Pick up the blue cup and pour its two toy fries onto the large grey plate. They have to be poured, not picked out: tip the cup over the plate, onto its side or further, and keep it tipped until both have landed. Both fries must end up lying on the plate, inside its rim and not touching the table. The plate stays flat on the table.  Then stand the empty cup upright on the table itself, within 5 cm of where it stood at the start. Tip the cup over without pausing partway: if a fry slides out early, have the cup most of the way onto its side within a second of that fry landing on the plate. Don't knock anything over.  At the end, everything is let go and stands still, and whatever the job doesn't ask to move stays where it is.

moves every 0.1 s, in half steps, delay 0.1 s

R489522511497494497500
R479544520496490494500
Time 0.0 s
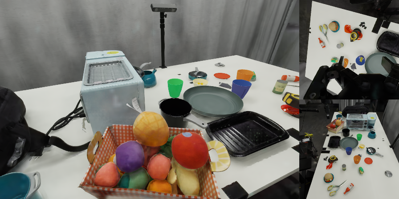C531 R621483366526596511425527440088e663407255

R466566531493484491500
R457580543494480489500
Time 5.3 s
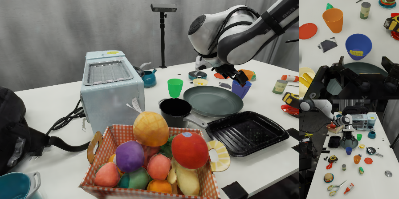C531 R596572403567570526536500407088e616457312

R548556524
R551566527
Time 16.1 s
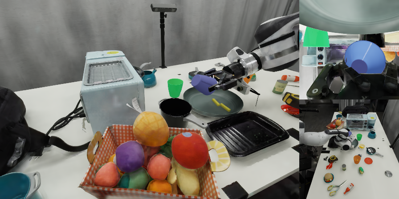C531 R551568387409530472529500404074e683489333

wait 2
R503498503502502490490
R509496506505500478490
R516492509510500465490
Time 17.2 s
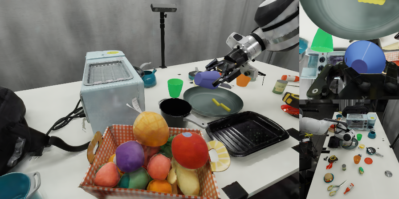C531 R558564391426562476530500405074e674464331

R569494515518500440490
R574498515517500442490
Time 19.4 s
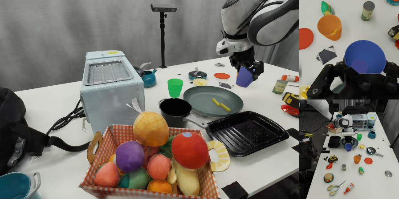C531 R611570408555581521536500407074e629446315

R503580510509498471490
R503574510506498481490
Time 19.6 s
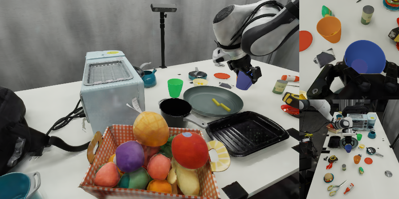C531 R611573409561576524536500407074e625450315

R507570509504500484490
R507568505503500486490
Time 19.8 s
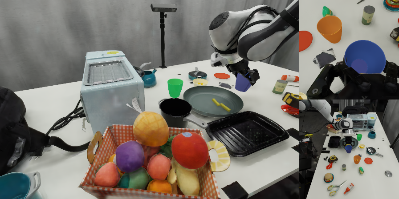C531 R611575410562574524536500407074e624452316

R504570502503498488490
R502568496503498488490
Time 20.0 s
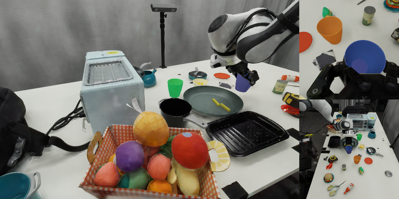C531 R611576410563573524536500407074e623454316

R500568494502498490490
R500566494502498490490
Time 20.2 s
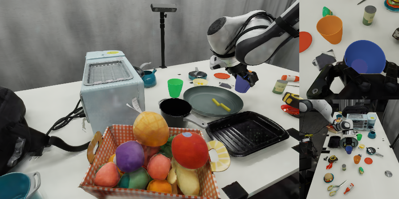C531 R611577410564573525536500407074e623455317

R502562494501498492490
R502556494501498492490
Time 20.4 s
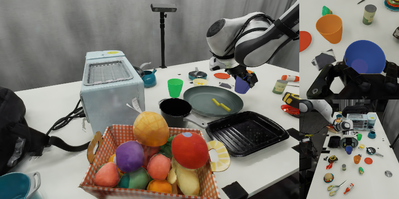C531 R611578410564573525536501407074e622456317

R502554494501498492490
R500552494501498492490
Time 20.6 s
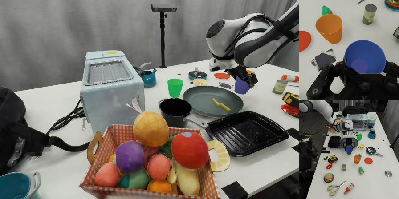C531 R612578411564573525536501407074e622456317

R501552492501496492490
R500552489499498493490
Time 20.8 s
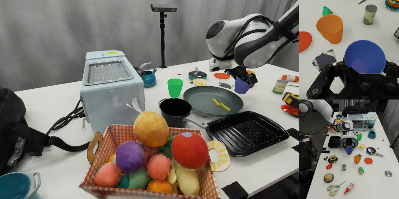C531 R612579411565571526536501407074e622457317

R500544489
R500530494
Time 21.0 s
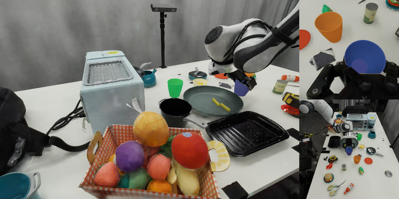C531 R612583410566570526537500407074e621460318

R501512498
R501508498
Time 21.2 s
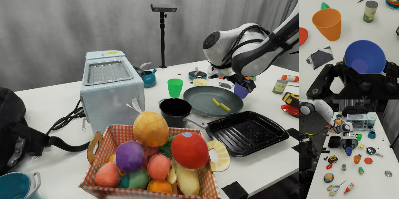C531 R612584410567569526537500407074e620461318

R501506498
R501506498
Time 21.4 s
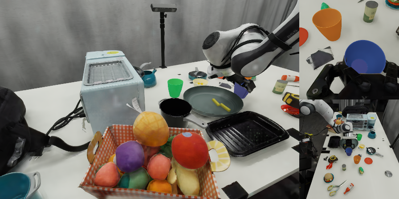C531 R612584410567569526537500407074e620461318

R501506498
R501506498
R501506498
R501506498498500504514
R502506496498500504513
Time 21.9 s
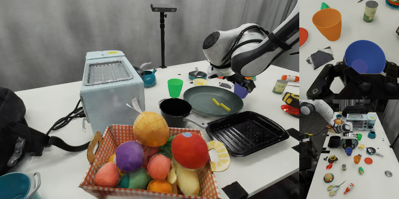C531 R612584410567569526536500407074e621461318

R501506498498500504513
R501504498498500504508
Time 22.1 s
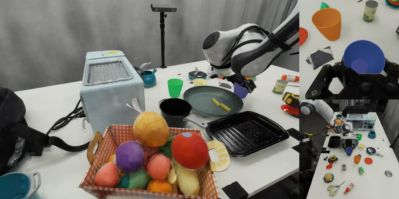C531 R612585410567570526536499407087e621462319

hold
R497492501
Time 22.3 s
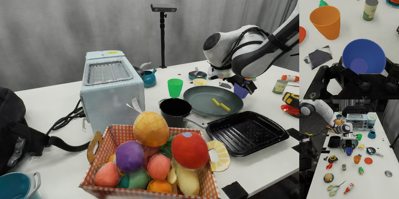C531 R612586410567570525536499407087e621462319

R496492498
R497490497
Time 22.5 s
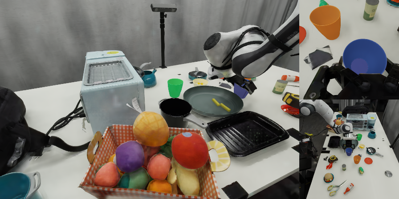C531 R612586410566570526536500407087e621462319

R499490497
R499490497
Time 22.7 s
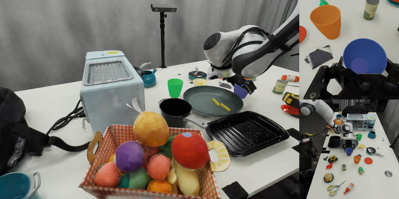C531 R612586410566570526537500407087e621462319

R502492496
R484476487
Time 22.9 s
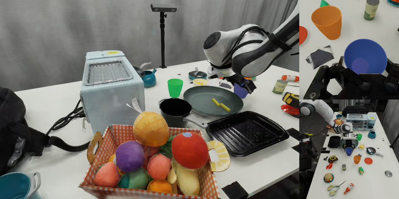C531 R611585410566571526537500407087e621462319

R465460479
R446426469
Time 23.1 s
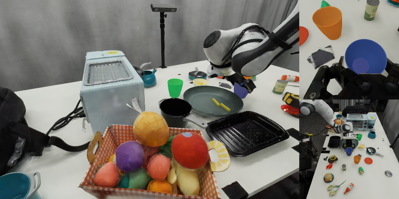C531 R609584410565571526536501407087e621461318

R435394463
R448386464499498493500
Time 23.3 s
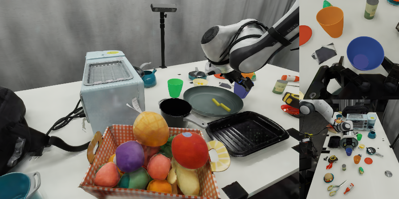C531 R606580409564572526536502407087e621459317

R467390469497498492500
R486402475496498494500
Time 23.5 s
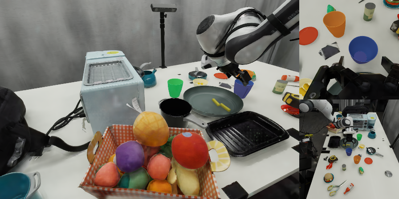C531 R599569407564572527537503407087e620454314

R500414478494500493500
R508394481494500493500
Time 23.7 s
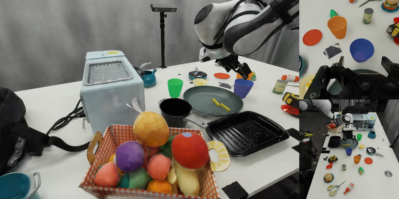C531 R598562407564572527537503407087e620450312

R511372483496500494500
R509398482496500494500
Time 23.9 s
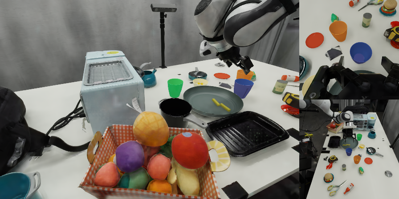C531 R598555407565571527536502407087e621447310

R510432480496500494500
R511472479494498493500
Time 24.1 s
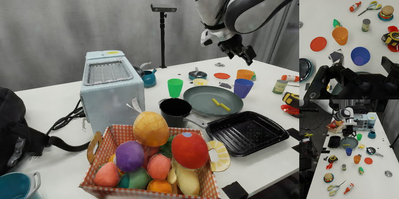C531 R597548407564571527536503407087e622444309

R512498481494498493500
R511506483494500493500
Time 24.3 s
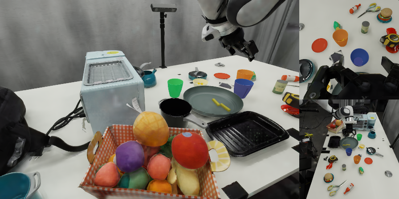C531 R598546406564572527537502407087e623442308

R510504487496500494500
R506500491
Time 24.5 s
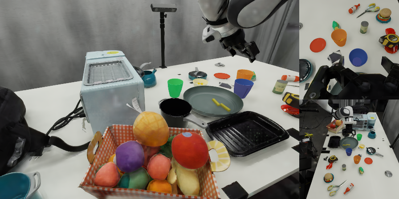C531 R599547405565571526536501407087e623442308

R502496496
R500496500
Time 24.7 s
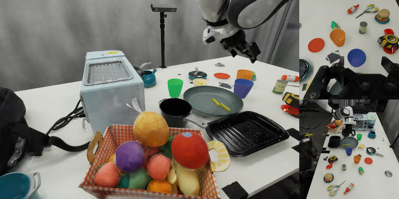C531 R599547404566571526537500407087e623442308

R501496503
R500496504
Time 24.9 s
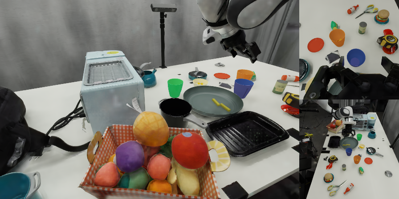C531 R599547404566570526537499407087e623442307

R500498504
R498498504
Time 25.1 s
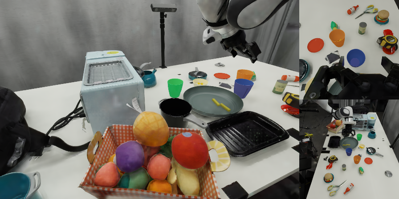C531 R599547404566570526537499407087e623442307

R498498504
R497498503
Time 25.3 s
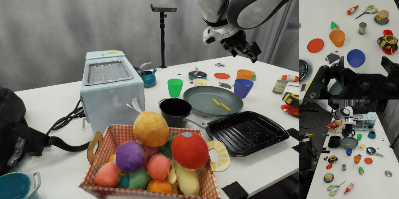C531 R599547404566570526537499407087e622442307

R497498503
hold
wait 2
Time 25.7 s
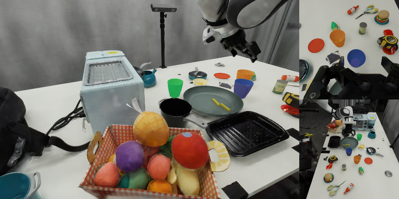C531 R599546405566570526537500407087e622442307

hold
hold
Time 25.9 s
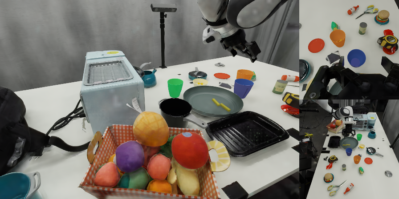C531 R599546405566570526537500407087e622442307

hold
hold
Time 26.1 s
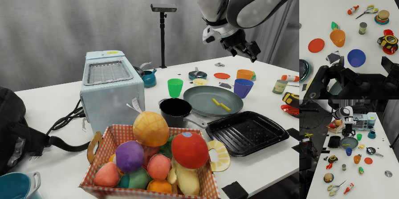C531 R599546405566570526537500407087e622442307

hold
hold
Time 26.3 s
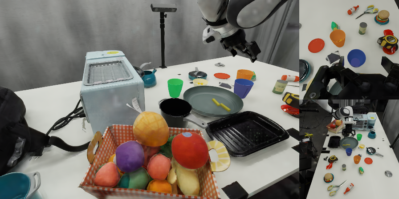C531 R599546405566570526537500407087e622442307

hold
hold
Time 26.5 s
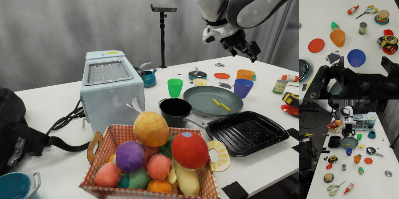C531 R599546405566570526537500407087e622442307

hold
hold
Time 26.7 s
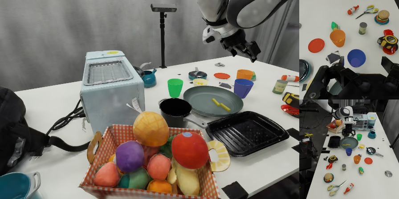C531 R599546405566570526537500407087e622442307

done
